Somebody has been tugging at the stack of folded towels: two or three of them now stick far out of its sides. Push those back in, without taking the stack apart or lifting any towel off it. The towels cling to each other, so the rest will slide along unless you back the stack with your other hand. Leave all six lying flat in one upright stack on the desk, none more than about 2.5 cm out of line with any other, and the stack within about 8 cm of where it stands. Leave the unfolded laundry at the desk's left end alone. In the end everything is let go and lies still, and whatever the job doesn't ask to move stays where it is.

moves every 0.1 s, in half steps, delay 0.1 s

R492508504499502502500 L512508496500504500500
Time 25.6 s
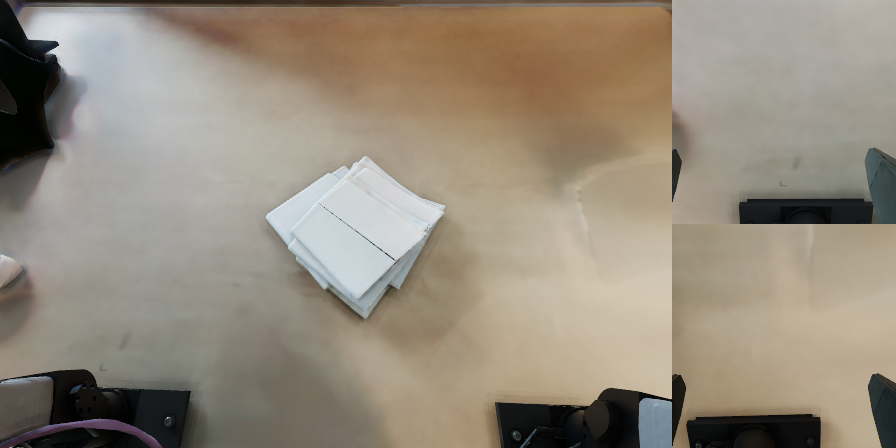C565 R589560303503589545600500493087 L412559309500588547600501499087

R483514510497506501500 L522514493503506499500
R471528521493514503500 L545524487506512499500
R457536531493518503500 L562524480511516498500
R460540530492522504500 L563520475511516498500
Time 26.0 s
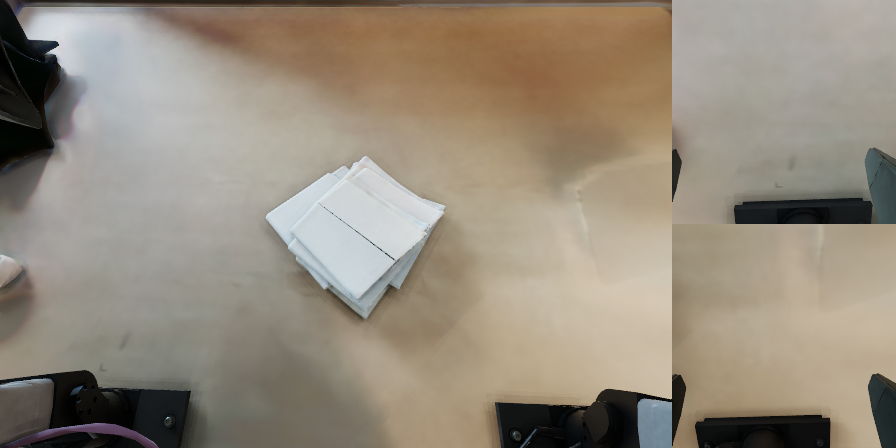C565 R586563304503590543600501492087 L416565308503589545600500494087

R460540530492526504500 L563522475511516498500
R458540532492528504500 L566528478511516498500
R456542533491528503500 L567532476509516497500
R455546534491528503500 L566534475509516497500
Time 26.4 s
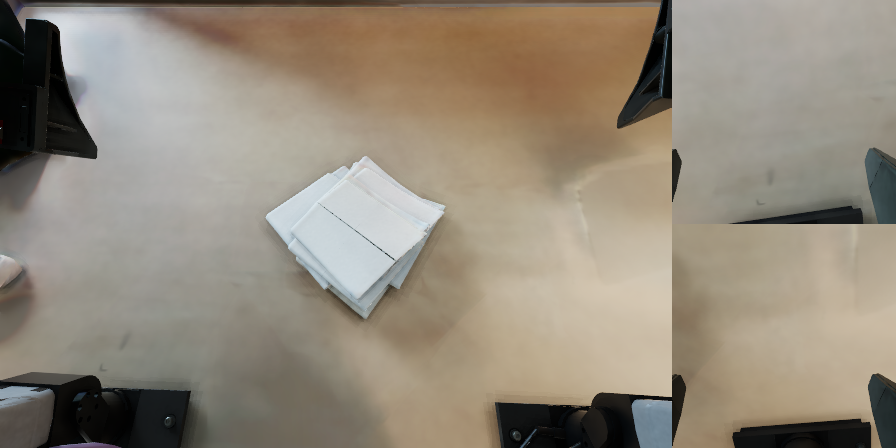C565 R579569309504592539599502484087 L427570305509587548599499483087

R453544536492530502500 L567534476509516497500
R455542534493530503500 L566534478509514497500
R453544536493530503500 L566534478509514497500
R453544536493530503500 L565534477511514498500
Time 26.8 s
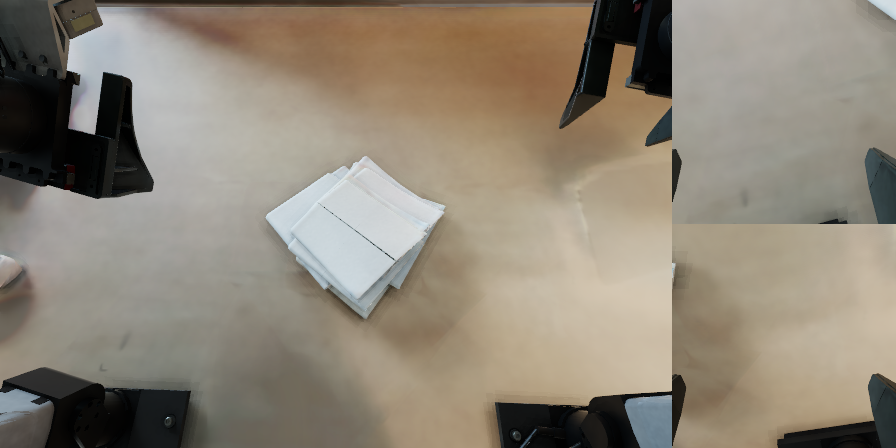C565 R570578315506595531596503472087 L440578301518585550595498470087

R451544536493528503500 L562534477509514497500
R449542538493528503500 L561532479509514497500
R450538541495528504500 L562534480508514498500
R449532545498528503500 L565534479508514498500
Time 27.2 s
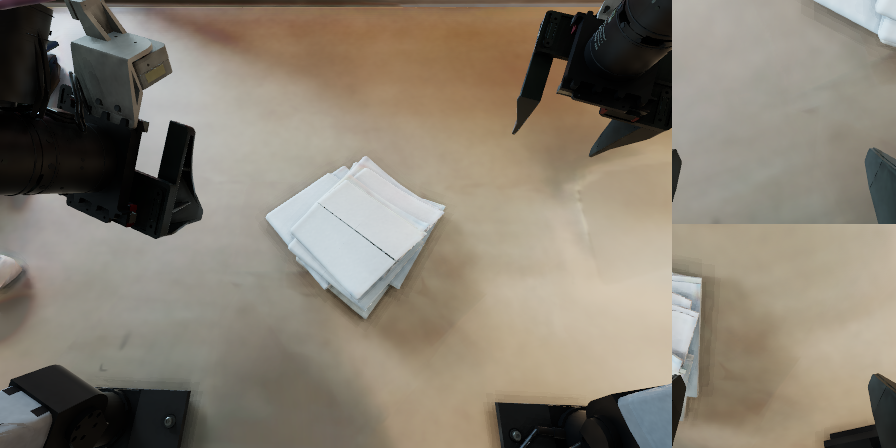C565 R563586318508597523593501462087 L451585298524583551592498460087

R449526550501528503500 L564536481509512497500
R446526550502528504500 L562536480511512498500
R447526549501526503500 L561534479509512497500
R445528547501526503500 L562534480509514497500
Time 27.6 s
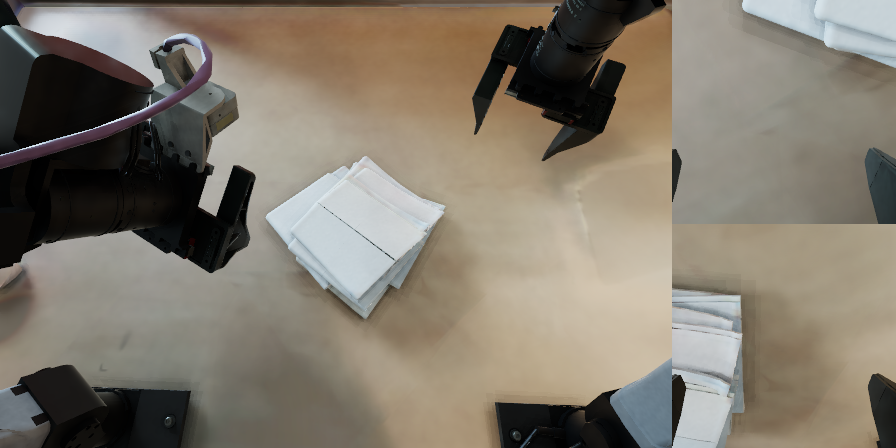C565 R554595325509599515587500450087 L464593293532580550586498449087

R445530547499526504500 L563536483509514497500
R446530543498526503500 L561542482507514500500
R461516532501520503500 L537530489503508502500
R464512528501518503500 L531526490504506501500
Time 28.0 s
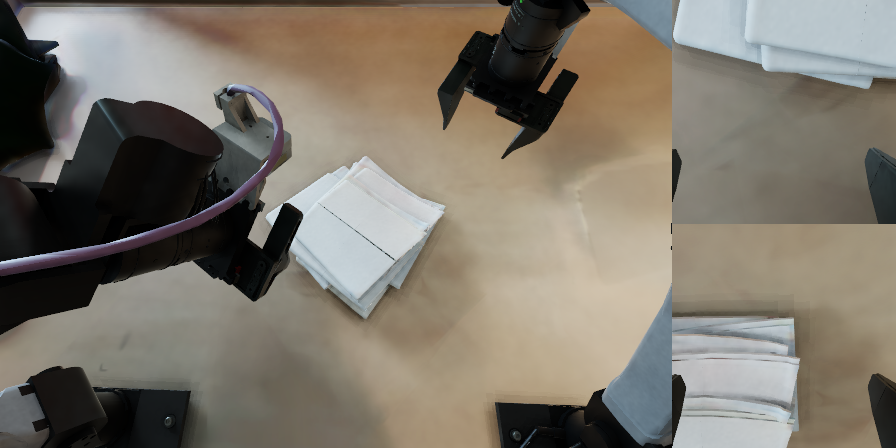C565 R546603331509599510581499441087 L475600290539578550580499440087

R465506527501516506500 L536520493508506498500
R464510528501514506500 L537524489506508499500
R465512522499512504500 L530524492503506502500
R468508519499510504500 L523518494503504502500
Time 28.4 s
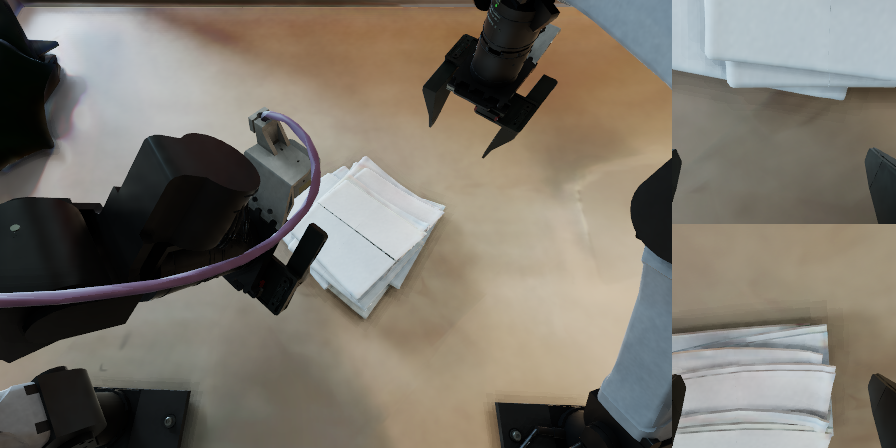C565 R542606334509599508576498435087 L481603288542576550577500436087

R471504517501508503500 L522512496504504501500
R479498512502506504500 L513508499
R480498511503504502500 L511506498
R479498512503504502500 L514508497504502501500
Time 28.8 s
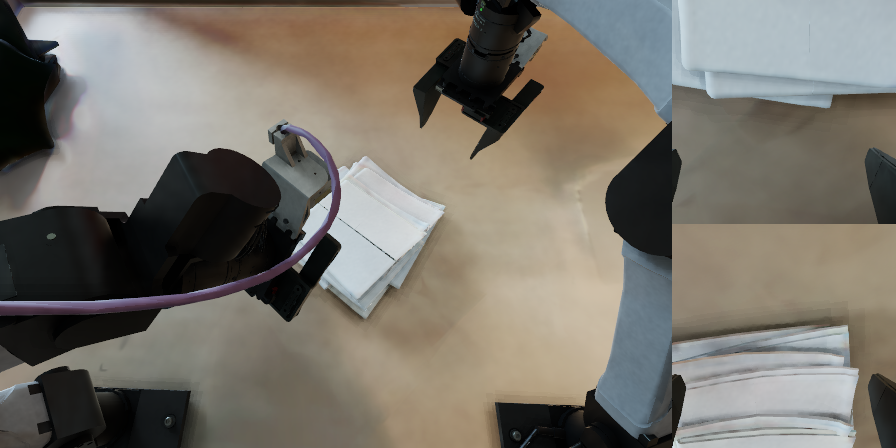C565 R540608336508599506574498432087 L484605287543576549575500434087

R478500514502504501500 L517510497
R477504516501506503500 L517512497503504499500
R481502514 L514510497
R483498510 L508504498
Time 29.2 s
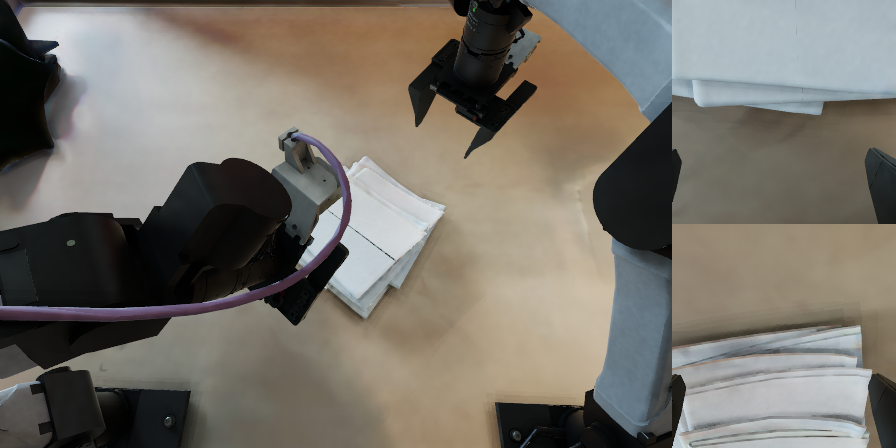C565 R538609337508600505572498431087 L486607287544575549574501433087

R485494507 L506502499
R488492506 L506500499
R488492506 L506500499
R488492506 L506500499
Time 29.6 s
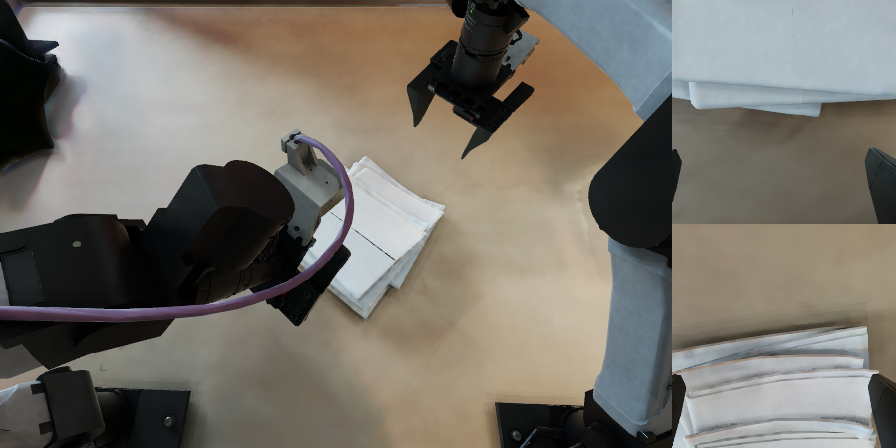C565 R537610337508600505571498430087 L487607287544575549574501433087

R489494505
R494498501
hold
hold
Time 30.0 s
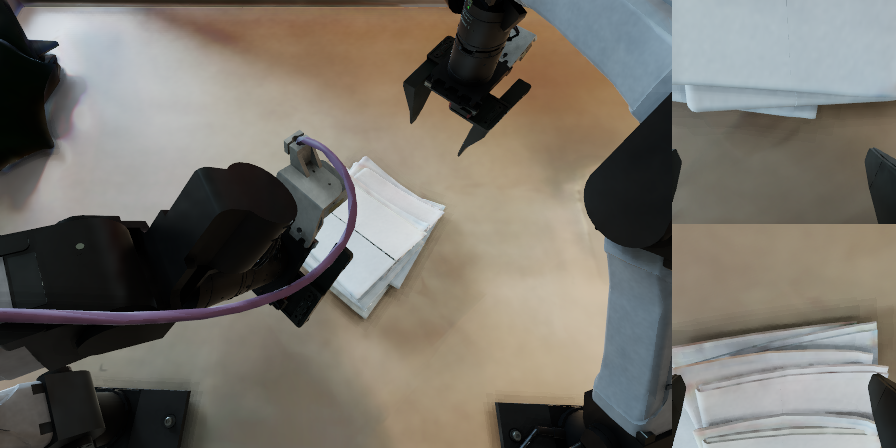C565 R536609338507600506571499430087 L487607286545575549573501432087

hold
R497516498497498501500 L499516497
R492530494495498504500 L501530496500498500500
R486558488490494508500 L498556489499496502500
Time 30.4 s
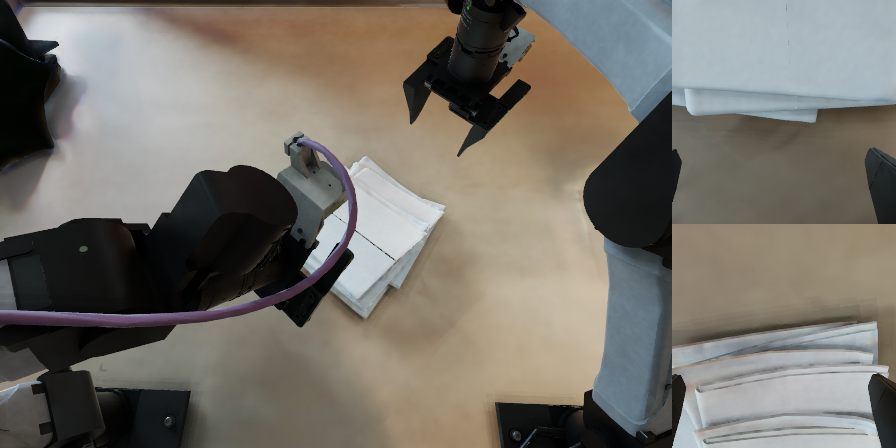C565 R536609338507600506571499430087 L487608287545574550574501432087

R482582480486492510500 L497572486499492502500
R485572475485492507500 L495560487498492503500
R487572474487492505500 L494558491498492503500
R488568479489492505500 L499550497500494500500
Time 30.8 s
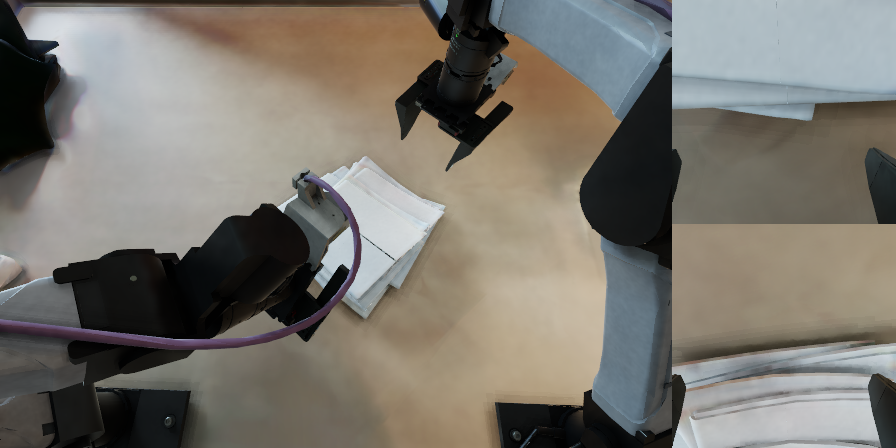C565 R533619337502600502572500430087 L488619284543575550575501434087

R490566479491492503500 L496554495
R498552479492492502500 L492540494
R501546481493494500500 L495530497
R502540487496494499500 L500524500
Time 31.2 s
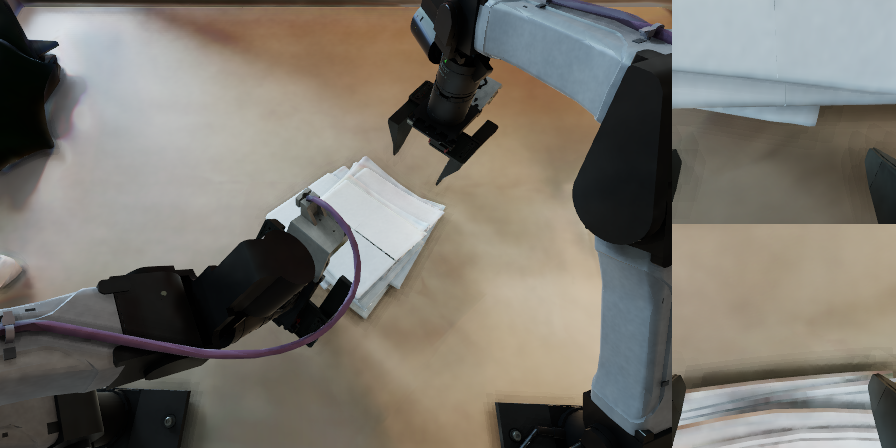C565 R531627336500600499573499431087 L487627284542575551576501435087

R502542487496496499500 L498526499
R503540485496496499500 L497526498
R504536483496496499500 L498520499
R504530483496496499500 L498516499
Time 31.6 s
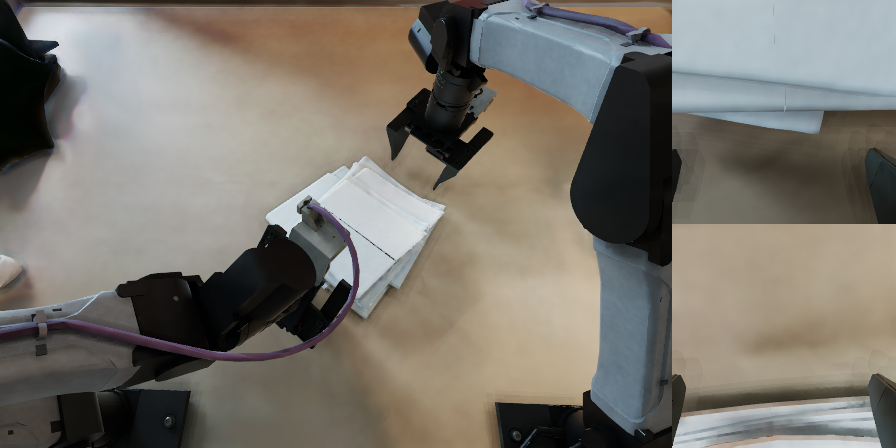C565 R531631336500600500573500432087 L487631284542575551576501435087

R505530486496496499500 L498514499
R504530488496496499500 L498516499
R505532486496496499500 L500514500
R506526485494496498500 L498512499
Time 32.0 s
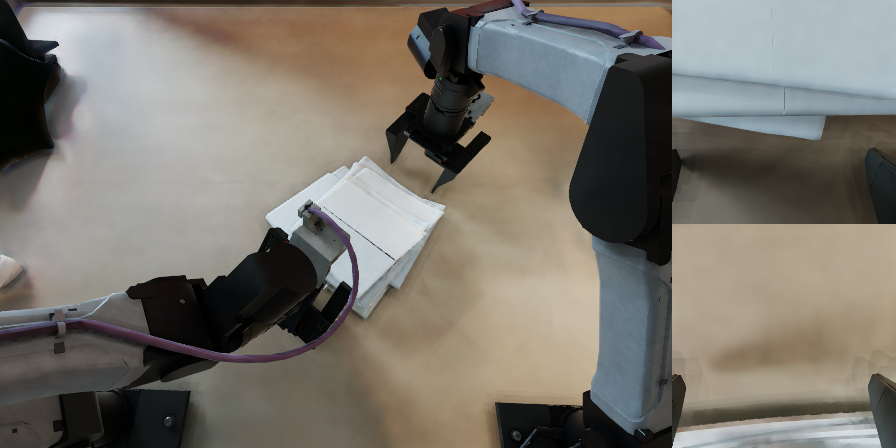C565 R531633336500600500573500432087 L488633284543574552576501435087

R506520485494496498500 L495512497
R505516486496496499500 L493512495
R504514488 L492512494
R505512486 L492512494
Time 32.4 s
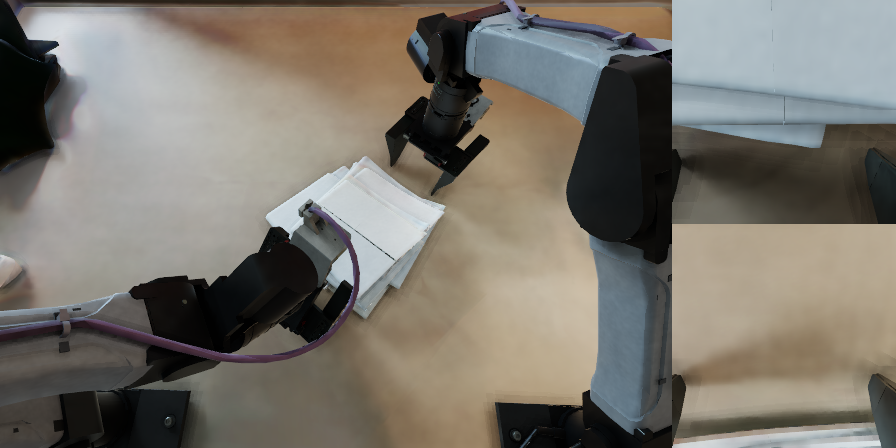C565 R531635336500600499573500432087 L488633284543573553577502436087

R504512488 L495512494
R505512489 L493512495
R505512489 L495512494
R505512489 L492512494
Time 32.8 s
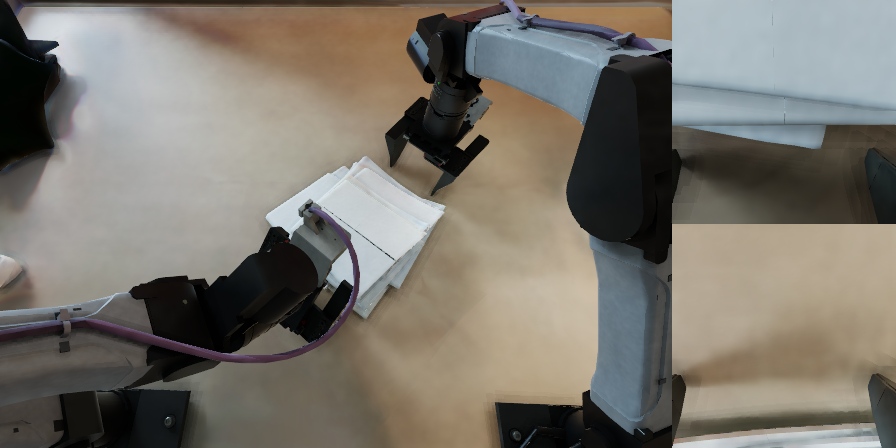C565 R531635335499600499574500432087 L488633284543573553577502436087

R505512489 L492510494
R505512489 L493510493
R505512489 L492510494
R505512489 L493510495
R501504484 L499504502
R498498479 L504498508
R492498473 L513498516
R486498471 L523496526
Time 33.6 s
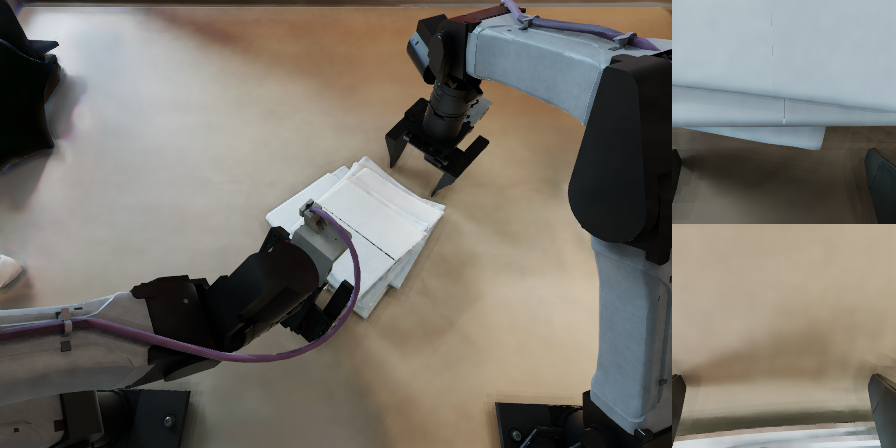C565 R531635335499600499574500433087 L489633285543574553577502436087

R481498468 L521498526
R478498465 L517498521
R474498463 L511498515
R474498463 L509498511
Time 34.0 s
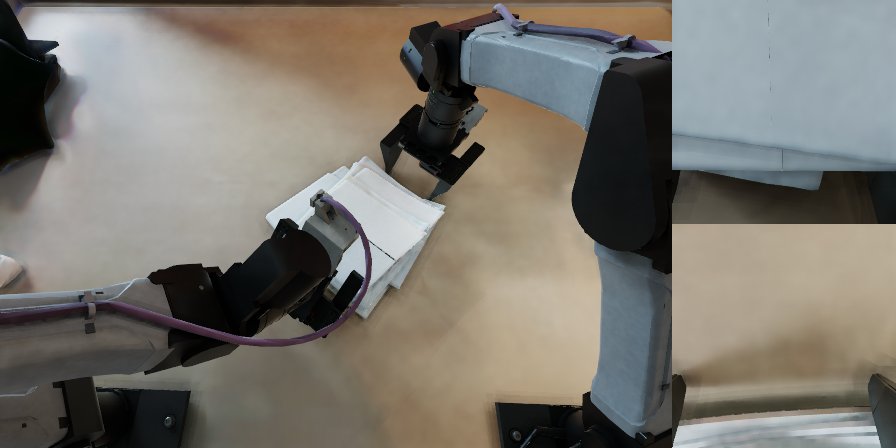C565 R528635331499600498575499433087 L491633287542574552577502436087

R471498461 L508498510
R466498455 L508498510
R461498454 L508498510
R460498453 L508498510
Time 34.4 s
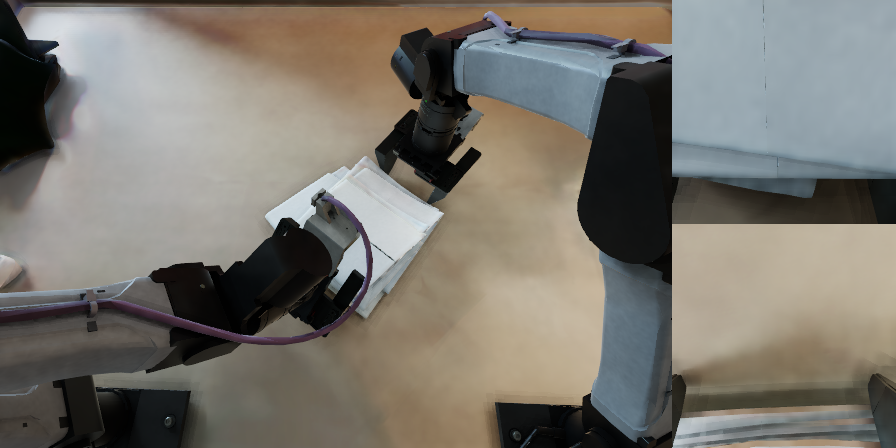C565 R527635328502600500575499434087 L491633287542574552577502436087

R459498454495502504500 L508498510
R456500455494502505500 L509498511
R457500456493502507500 L509498511
R456502458493502507500 L509498511
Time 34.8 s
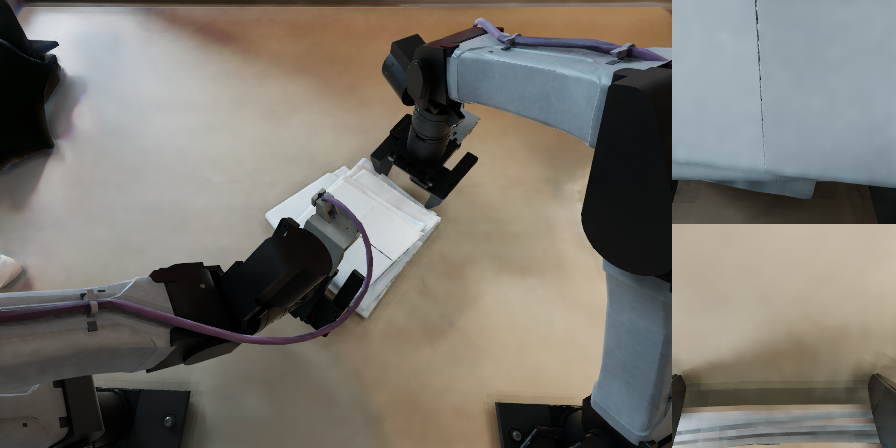C565 R525635326504600502575498434087 L491633287542574552577502436087

R459502457492502509500 L509498511
R456502455490502508500 L509498511
R454504451490500508500 L511498512
R457504456492500509500 L511498512
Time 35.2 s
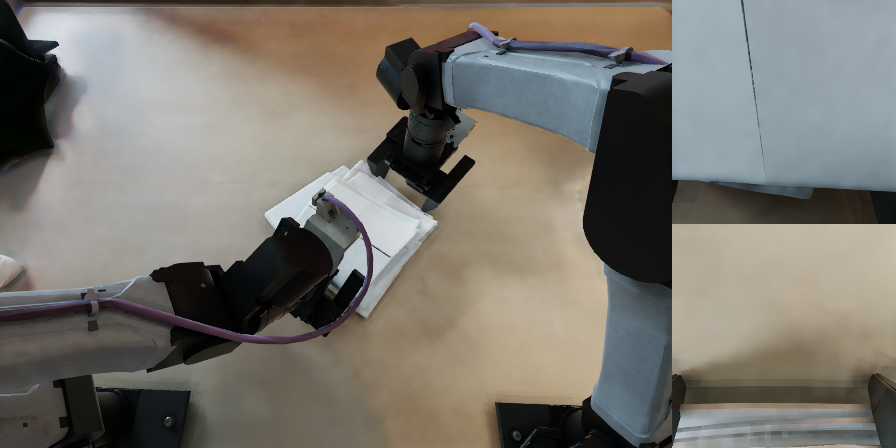C565 R524635324505600502575498433087 L491633287542574552577502436087

R461504458489502509500 L511498512
R461504458488502511500 L509498511
R460504460488500511500 L509498511
R460504460488500511500 L509498511
R460504460488500511500 L509498511
R460504463489500512500 L509498511
R460504463489500512500 L509498511
R460504460488500511500 L509498511
R461504458488500511500 L509498511
R461504461488500511500 L509498511
R460504460488500511500 L509498511
R460504460488500511500 L509498511
R461504461488500511500 L509498511
R500500500500500500500 L500500500
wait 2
R498500496
R498500496
R498500496
R498500496
R493502493493500507500 L504500508
R486506488486502513500 L508498513
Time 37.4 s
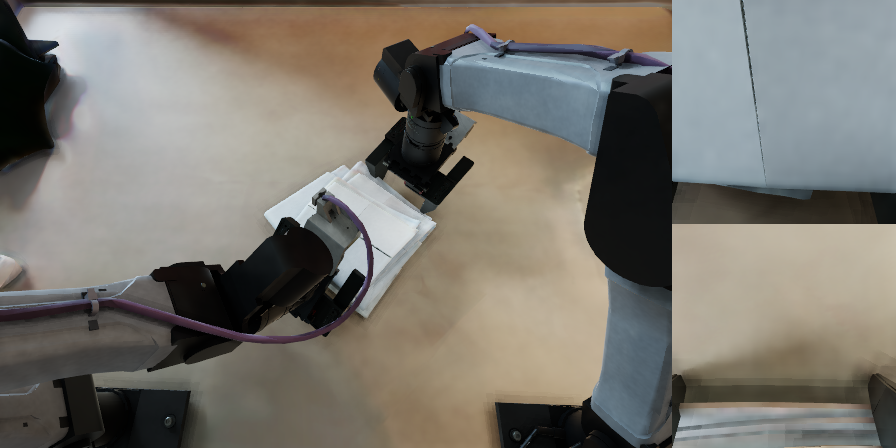C565 R524635324506600504575498433087 L491633288542574552577502436087

R482506488486502513500 L514496522
R480508486488500511500 L521494526
R480506486490500508500 L521494526
R481506485490500508500 L526490533
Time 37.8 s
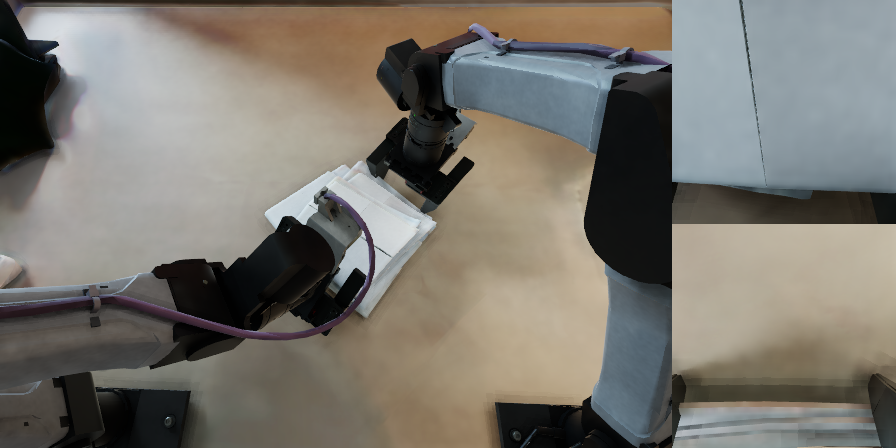C565 R524635324504600502575499433087 L491633288541575551576502436087

R480508484492500509500 L530486538
R480508484492500509500 L533484540503500495500
R500500500500500500500 L500500500500500500500
L500500500
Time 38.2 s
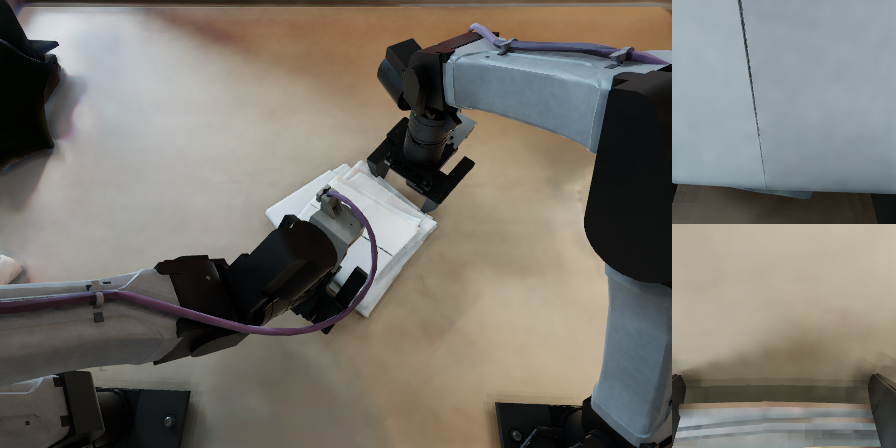C565 R524635324504600502574499433087 L492633288541576550576502435087

L492504494
L491504496
L492504494
L491504496
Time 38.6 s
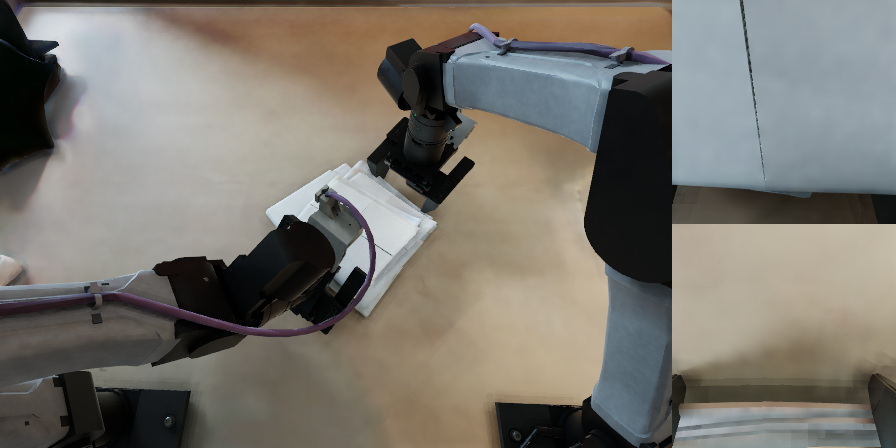C565 R524635324504600502574499433087 L492633288542575551576501435087

L491504496
L492504497
L492504497
L492504497
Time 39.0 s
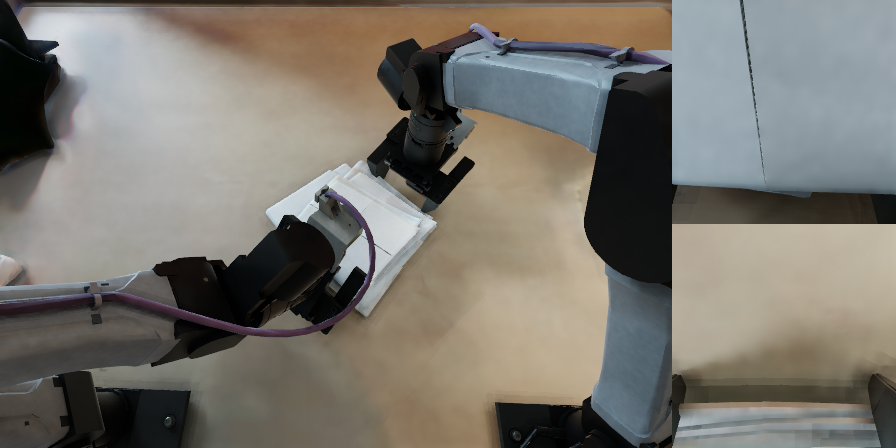C565 R524635324504600502574499433087 L492633288542575551576501435087

L492504497
L492504497
L491504496
L492504497
R496496499495500504500 L491504496
R491490499493500507500 L492504497
R485490494493500507500 L492504497
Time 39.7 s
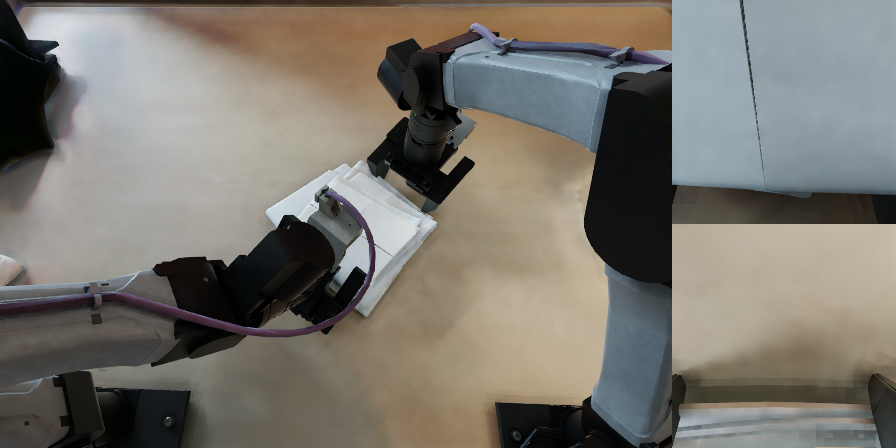C565 R524635324504600501574498433087 L492633288542575551576501435087

R479490488494500508500 L492504497
R474492482497500508500 L491504496
R470492477495500507500 L492504497
R469492474495500507500 L492504497
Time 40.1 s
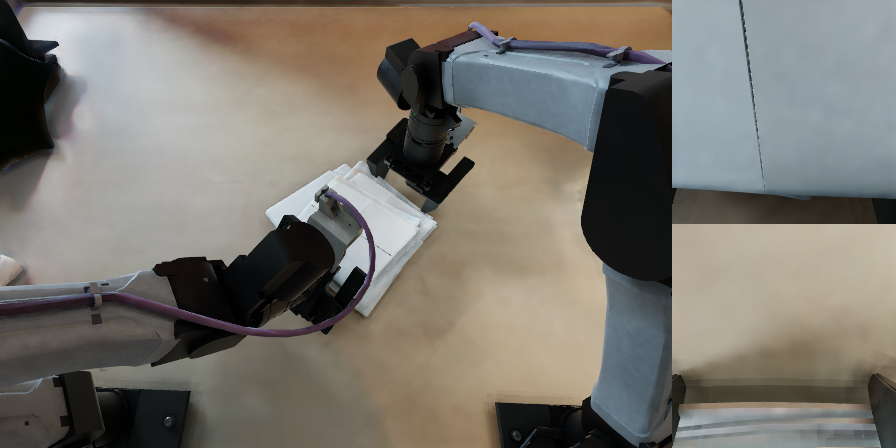C565 R524635324504600500574498433087 L492633288542575551576501435087

R464492471495500507500 L491504496
R461492466494500508500 L492504497
R460492463494500508500 L492504497
R457492461493500510500 L492504497
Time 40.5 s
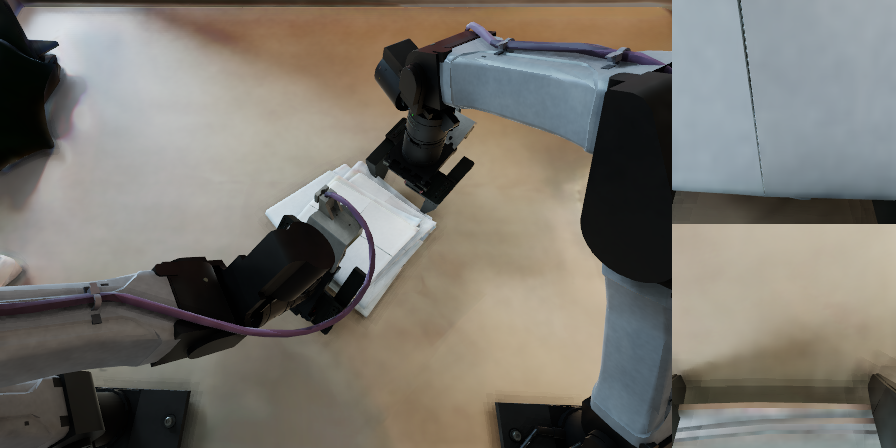C565 R524635323505600501574497433087 L492633288542575551576501435087

R455492459495498511500 L492504497
R460494463494498513500 L492504497
R462494464492498512500 L492504497
R462492467492498512500 L492504497
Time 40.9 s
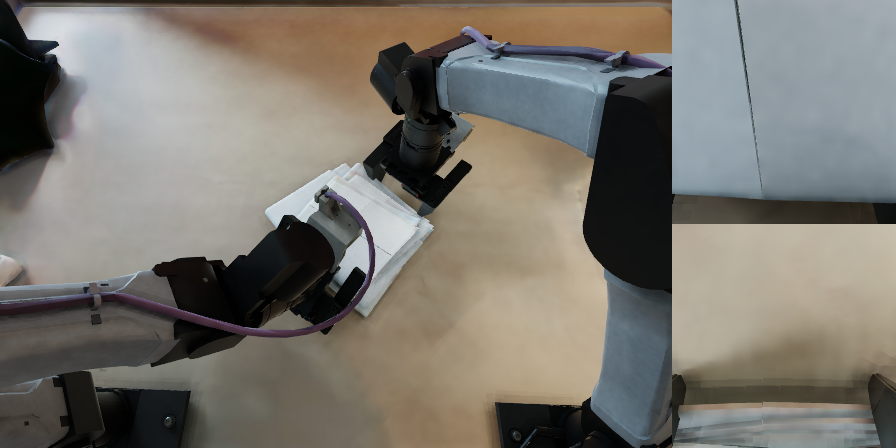C565 R523635322506600502573497432087 L491633288542575551576502435087

R462492467492496512500 L492504497
R464492468492496512500 L492504497
R464494468492496512500 L492504497
R466492469492496512500 L492504497
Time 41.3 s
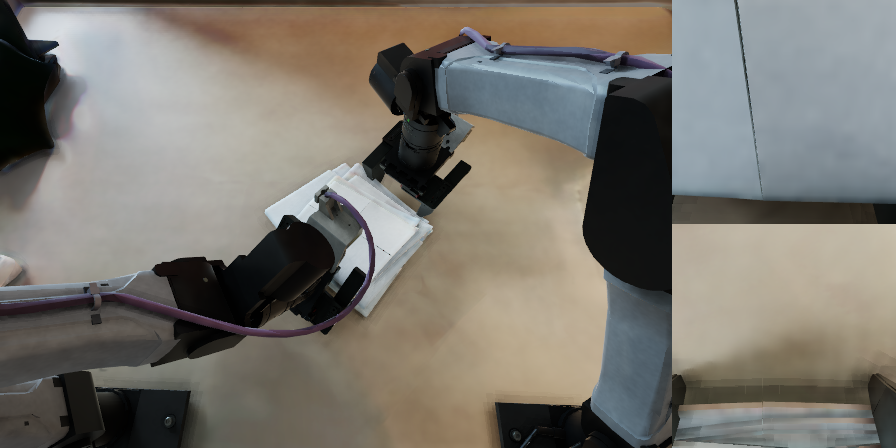C565 R522635322506600502573497432087 L491633288542575551576502435087

R466492469492496512500 L492504497
R466494469492498512500 L492504497
R466492469492498512500 L492504497
R466492469492496512500 L492504497
R467492470492496512500 L492504497
R467492470492496512500 L492504497
R467492470492496512500 L492504497
R467492470492496512500 L492504497
R467492470492498512500 L492504497
R467492470492496512500 L492504497
R467492470492496512500 L492504497
R467492470492496512500 L492504497
R467492470492496512500 L492504497
R469492471492498512500 L492504497
R469492471492498512500 L492504497
R500500500500500500500 L500500500500500500500
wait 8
R499498504495498507500 L493498495501498498500
R501498513492496512500 L488496492
R509490523495492511500 L480490484500492500500
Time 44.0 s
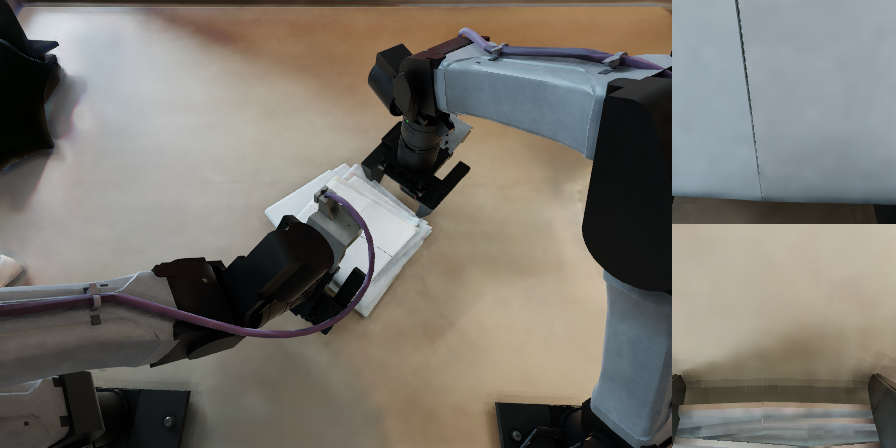C565 R522635322505600501574497432087 L491633288542575551576501435087

R518480534502488508500 L475482473497488501500
R523452538513476506500 L478454475489476498500
R522424539521464505500 L485426483487464494500
R526394530528456505496 L499394504489454488496
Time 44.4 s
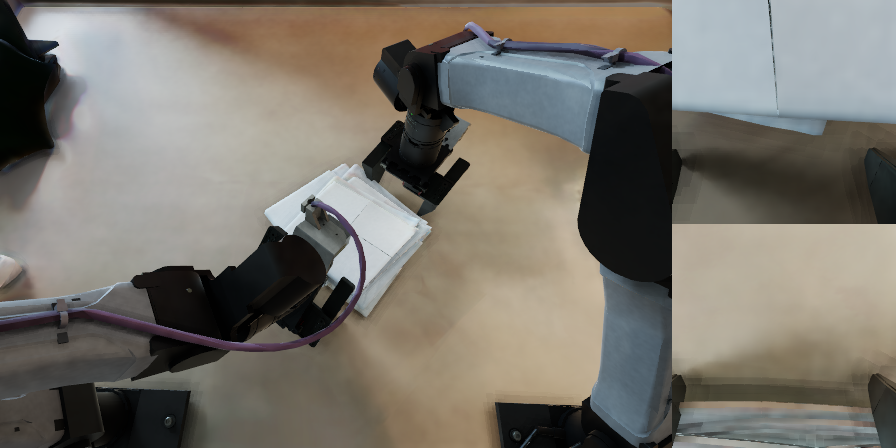C565 R522634322501600498579498438087 L484633282533581548580502440086

R526366525537452506500 L519366525496448478500
R533354513542450507489 L523356548500446471489
R544368496541452504491 L510364556500444471491
R552414477536452501491 L493396563497444476491
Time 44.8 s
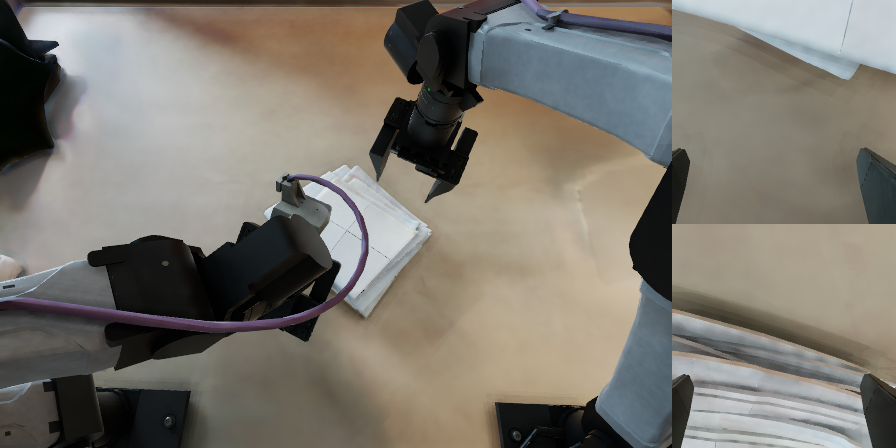C565 R523622323496600508589507456079 L480624280521588544590501456079

R554448471534452499495 L486418566498446479495
R550462466536452498500 L485434567498448479500
R544464465536452498500 L486446566494450481500
R537462464536452501500 L486452570491452484500
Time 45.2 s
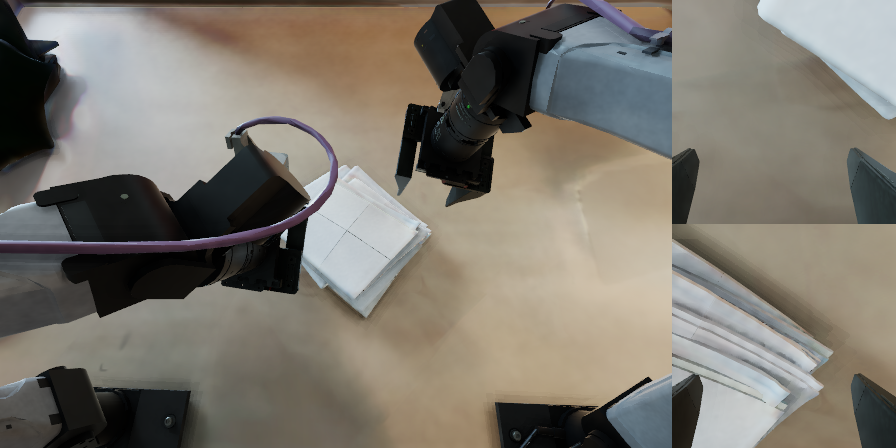C565 R530614314490597521598514483070 L473616288509591541599496488070

R528462463536452501500 L486456573491452484500
R518464459536450501500 L492454579493452485500
R512466457536450501500 L492454582493452485500
R507468458536452501500 L498454588495452487500
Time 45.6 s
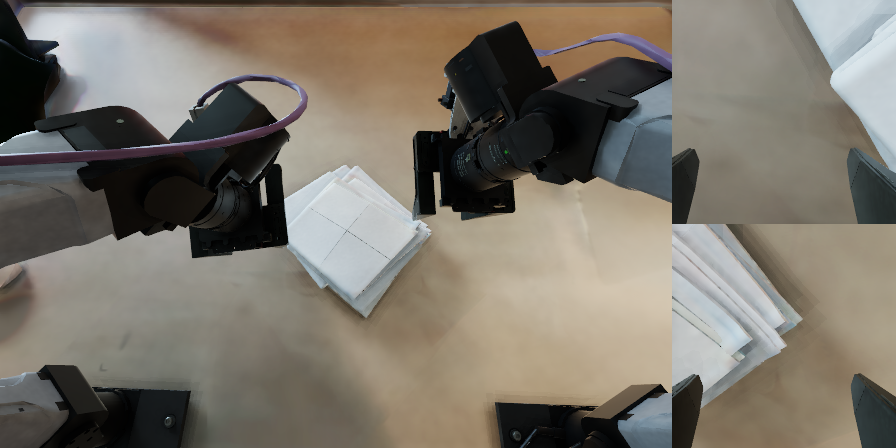C565 R533612305482593532598516510070 L468615296499595532599496515070

R502468458535452502500 L501456590495452487500
R496470461535454502500 L507458595494452488500
R492470463535454502500 L512458596494452488500
R488472465535456502500 L520460598495454489500
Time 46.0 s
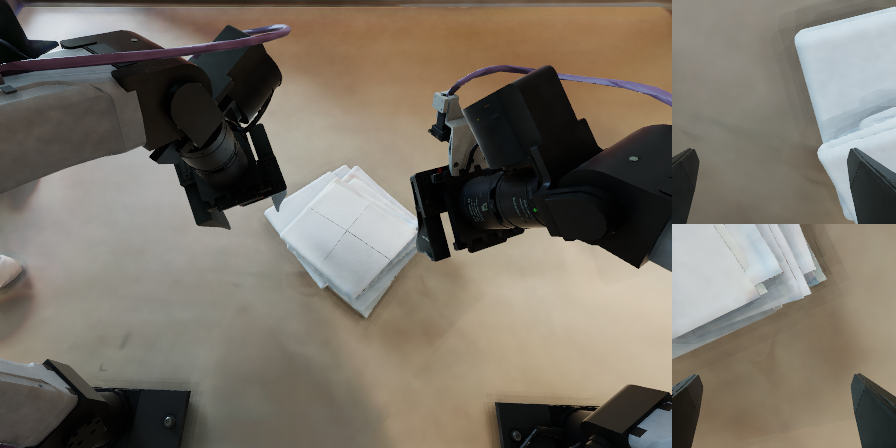C565 R531611295471588538592515537070 L466613308493598519592499540070

R488472472532460503500 L524460592500456490500
R492474483528470502500 L523462576504464491500
R491476492525474503500 L522462564504468491500
R492478494523478501500 L521462558506472492500
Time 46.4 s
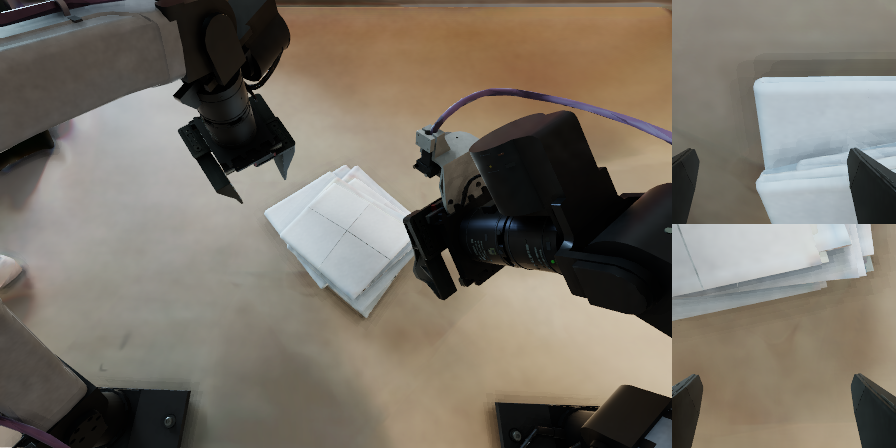C565 R529610288461583540581510557070 L468613318490599509582503558070

R491478496522480503500 L521466558506474492500
R494478498519484504500 L516468550506478495500
R496478502519488504500 L514468543506482495500
R497478505517492504500 L512468540509484494500
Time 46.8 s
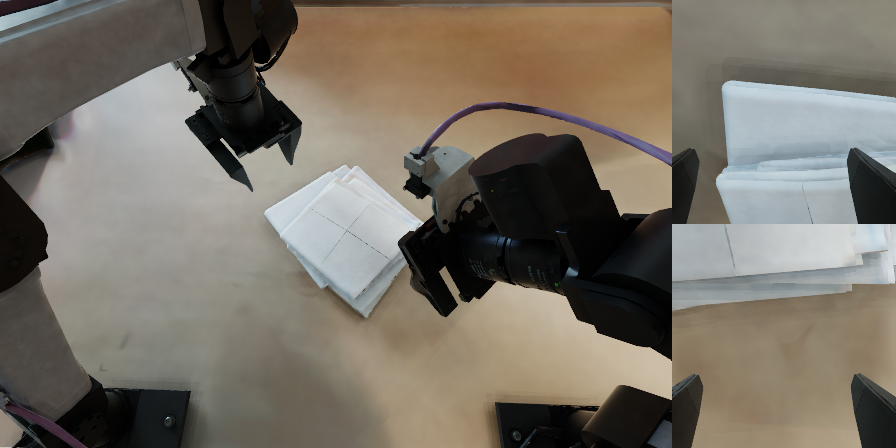C565 R527609285456580540574507567070 L471612323490599504575505566070

R497478505517490504500 L510468538509484494500
R495478507518488505500 L510468538506482495500
R495478507519486504500 L512470540505480496500
R498478506517490504500 L509472536506484495500
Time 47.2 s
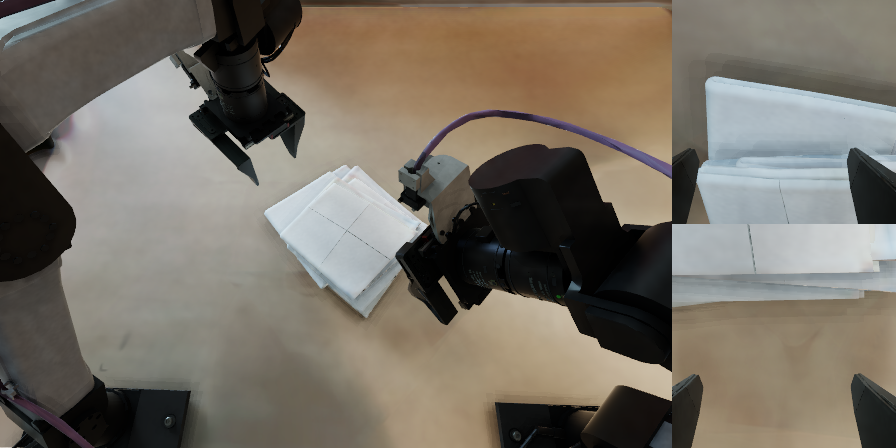C565 R525609283453579540569505572070 L472612325489599501570507571070

R500478510514494505500 L506472531509488494500
R501478513514498505500 L502468526511492495500
R501478513511500505500 L501468523512494496500
R503478514511502505500 L501470523512496496500
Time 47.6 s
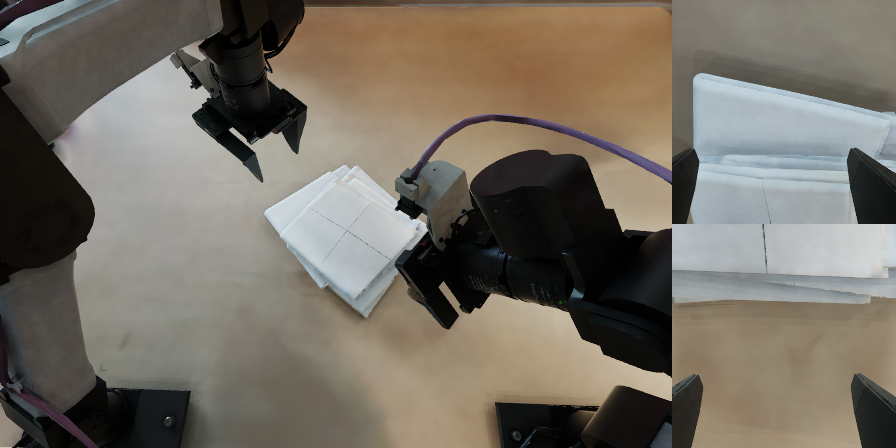C565 R525609283451578540566503575070 L473612327490599499566508575070

R503478514511502505500 L501470523511498495500
R504482512509502504500 L499474519509498497500
R505490511506502502500 L498482511506498499500
R504496508 L498490503
